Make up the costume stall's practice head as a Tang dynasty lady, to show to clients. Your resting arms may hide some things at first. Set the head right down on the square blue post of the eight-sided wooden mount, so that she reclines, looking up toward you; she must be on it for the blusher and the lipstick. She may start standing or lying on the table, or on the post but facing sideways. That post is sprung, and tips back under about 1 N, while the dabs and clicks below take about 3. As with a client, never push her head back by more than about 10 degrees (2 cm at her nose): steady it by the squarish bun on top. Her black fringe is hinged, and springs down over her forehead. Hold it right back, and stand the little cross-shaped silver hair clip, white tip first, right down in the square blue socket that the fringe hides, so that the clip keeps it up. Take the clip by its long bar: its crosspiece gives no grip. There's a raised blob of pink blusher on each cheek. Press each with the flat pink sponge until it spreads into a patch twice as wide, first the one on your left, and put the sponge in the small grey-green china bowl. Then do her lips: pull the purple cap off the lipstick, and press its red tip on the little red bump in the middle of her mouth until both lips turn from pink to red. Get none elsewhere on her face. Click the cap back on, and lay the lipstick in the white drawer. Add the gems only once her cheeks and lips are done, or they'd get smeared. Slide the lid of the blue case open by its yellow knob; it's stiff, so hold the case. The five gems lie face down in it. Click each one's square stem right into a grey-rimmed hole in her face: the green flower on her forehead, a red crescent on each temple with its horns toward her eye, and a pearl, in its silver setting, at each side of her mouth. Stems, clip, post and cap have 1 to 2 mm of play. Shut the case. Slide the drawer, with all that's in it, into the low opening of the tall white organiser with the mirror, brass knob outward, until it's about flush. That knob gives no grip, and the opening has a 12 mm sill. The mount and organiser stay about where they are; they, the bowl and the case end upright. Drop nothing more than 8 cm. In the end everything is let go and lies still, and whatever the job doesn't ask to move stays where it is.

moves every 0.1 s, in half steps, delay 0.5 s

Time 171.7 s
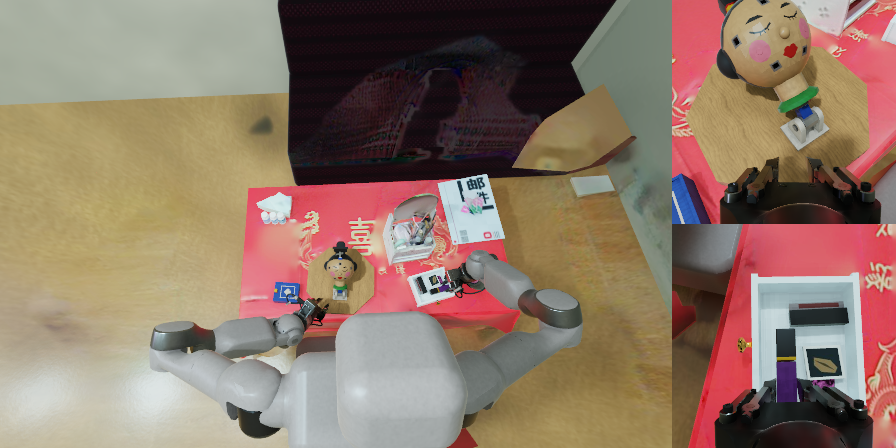C566 R609867336485599496473500596022e637724280 L480855322533580549583500444029e385741263

R499506498 L428502508500478500500
R500504497500500500514 L425504511498478501500
R499502496500500500508 L425502511498478501500
R499502496500500500505 L423500512498478501500e489486470
R500502497 L423502509498478501500e491486472
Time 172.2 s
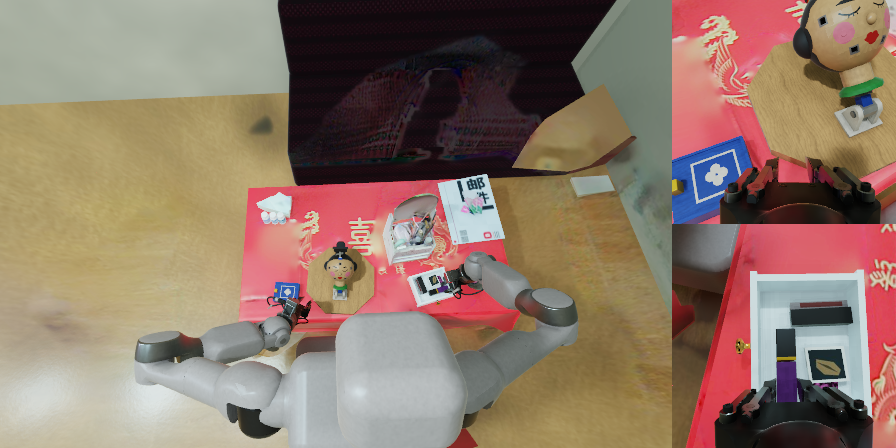C566 R609869336486599496473500596022e636725281 L463855324524581554592499461029e381737257

R500502497 L425502511500478500500
R500502497 L431502508500480500500
R506472498 L442502507500484503500
R512444499 L454502506500488503500
R508452504 L472500504500492500500
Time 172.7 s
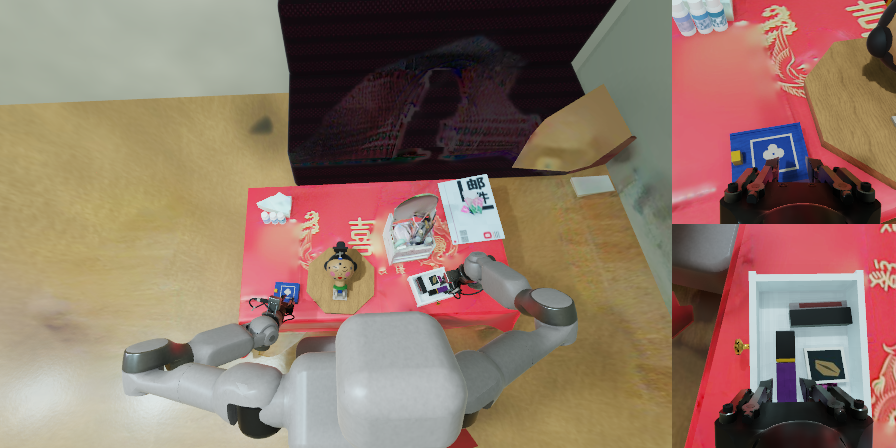C566 R609869336485599496473500596030e636725281 L444855327513582556598499480029e378732251

R482454506502500503516 L486500501
R465446504501500504516
R459436509504500505512e517482469
R448442508505500506540e515488473
R442450504503500508540
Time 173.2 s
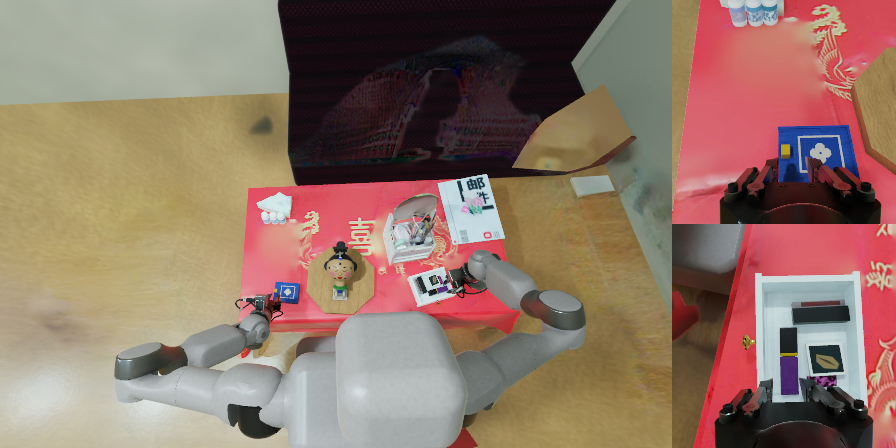C566 R611862336485599496474500596030e639721278 L431855328505582557600500493029e377729249

R437452503503500508532
R456464506504500505514
R458466502501500504500
R450460504502500506500
R439452509503500508500
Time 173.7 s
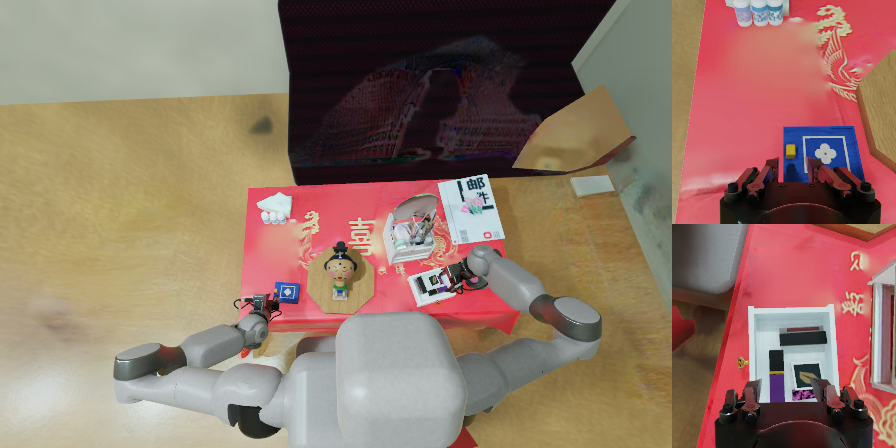C566 R601849336481598498474497597075e642717273 L431855328505582557600499493029e376729248

R460466503
R457470503504500505500
R447466503505500506500
R432460504503500508500
R454470506502500506500
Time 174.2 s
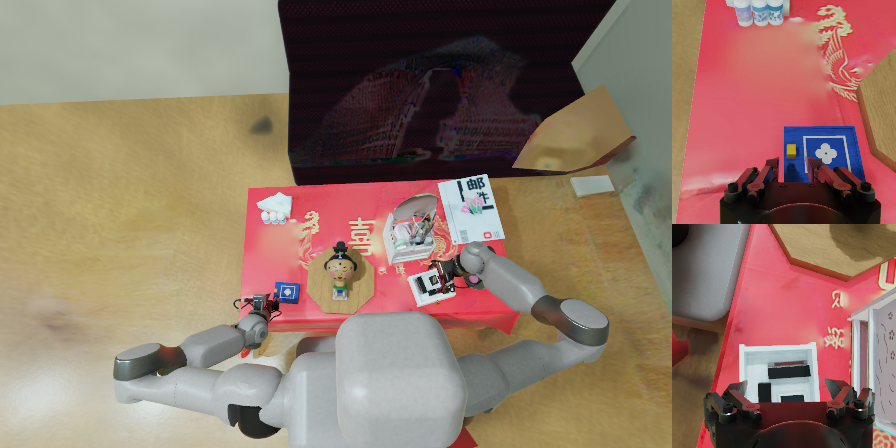C566 R588838338476597500475494597087e643715271 L431855328504582557600499493029e376729248

R451476502502500506500
R440478501503502508500
R424474503505500509500e495516506
R448482502e496516505
R448490498502500506500
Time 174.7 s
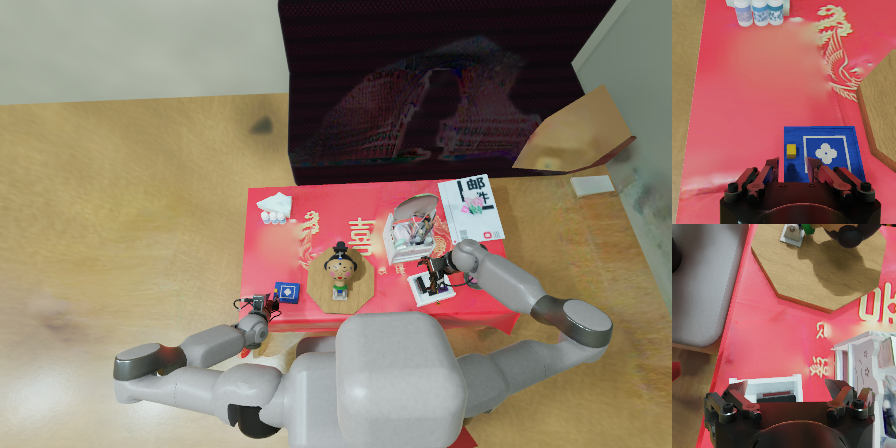C566 R576831339471596502476490597087e643714271 L431855328504582557600499493029e376729248

R438492498501502507500
R422492497502500509500
R447494501502500506500
R449500496501502507500
R437502501501504507500
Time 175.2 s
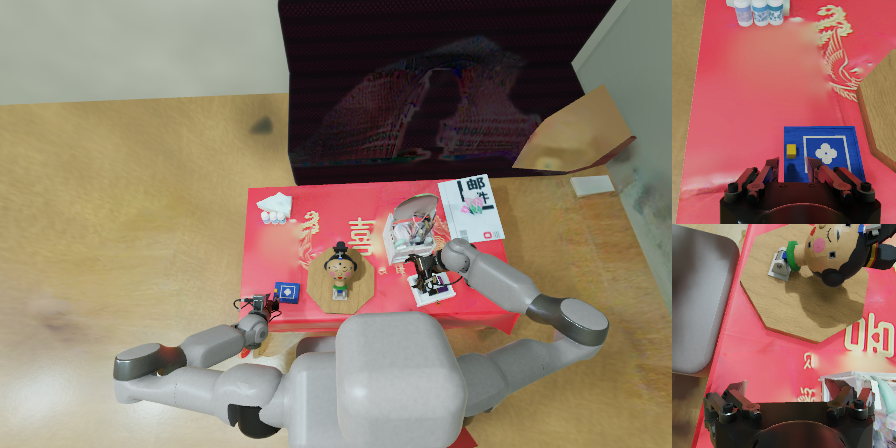C566 R562826339466594505478487597087e642716273 L431855328504582557600499493029e376729248

R422502495501502507500
R448500498502500506500
R449502496501500507500e487526510
R436502496501502507500
R425502495502504509500
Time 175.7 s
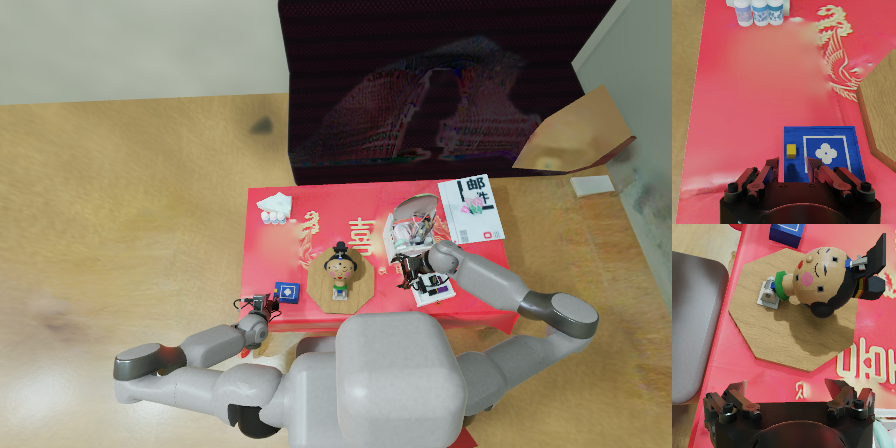C566 R546825339460591507481485597087e639720278 L431855328504582557600499493029e376729248

R448500495501502507500
R449502494499502506500
R438502498501504507500
R425502495499502508500
R451500495
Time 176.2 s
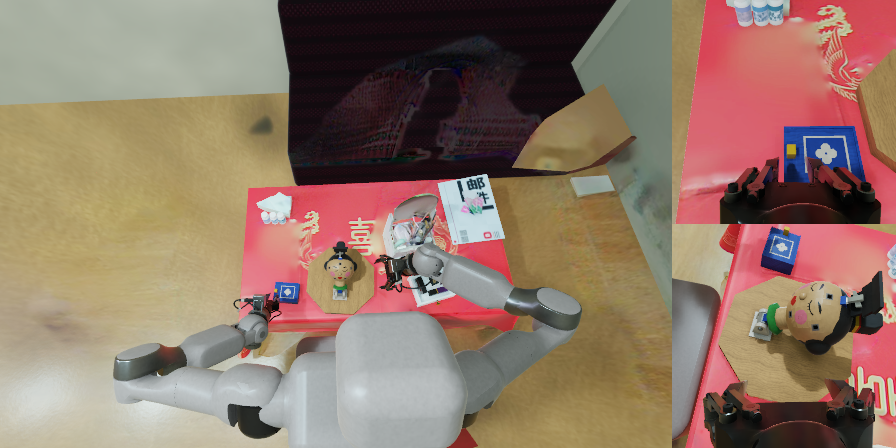C566 R530826339454588509485482597087e635726283 L431855328504582557600499493029e376729248

R450500498499502506500
R439502497499506508500
R425504492499504508500
R452504494
R454510496499504506500
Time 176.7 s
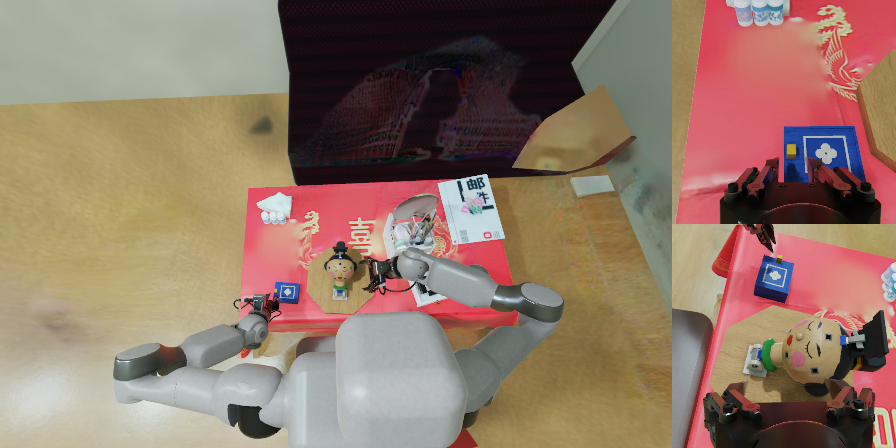C566 R515826338449586509487482598087e629733288 L431855328504582557600499493029e376729248

R442518497499506508500
R429522490498504507500
R455514494
R456518496499502506500
R448530498498506507500
